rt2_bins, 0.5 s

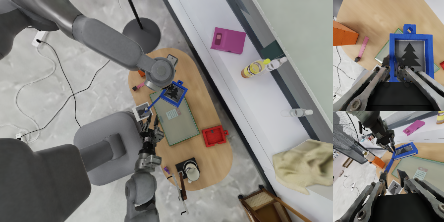R 356 90 266, 38 74 -55, 66 -63 -41, 30. L 477 220 183, 11 9 -99, 63 -78 0, 14. Camera 411 54 841, 2 6 -100, 93 -37 0

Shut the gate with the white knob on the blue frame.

0 111 129 139 92 92 160 168 128 128 128 128 128 128 255
